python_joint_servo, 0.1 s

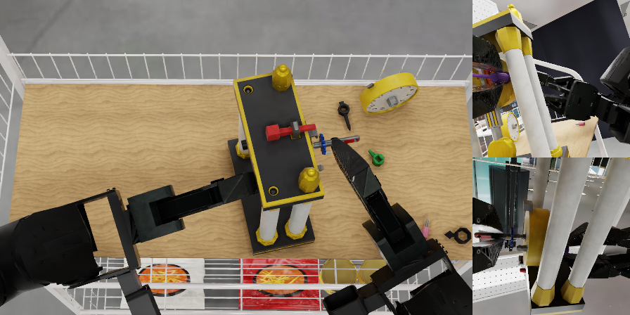R joints -37 -27 82 -54 40 13 -69, 578 -95 162, 68 53 50, -55 -8 83, 7. L joints -67 35 -110 -67 -41 -14 49, 534 -6 164, 31 -95 4, 29 5 -96, 13. Camera 238 30 1025, 35 0 -94, 1 -100 0
right.servo_j([-0.646, -0.466, 1.427, -0.941, 0.690, 0.232, -1.211])
right.gripper.move(0.007)
left.servo_j([-1.168, 0.616, -1.919, -1.175, -0.719, -0.243, 0.863])
left.gripper.move(0.013)

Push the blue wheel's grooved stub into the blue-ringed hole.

right.servo_j([-0.640, -0.457, 1.430, -0.951, 0.695, 0.247, -1.204])
right.gripper.move(0.001)
left.gripper.move(0.000)
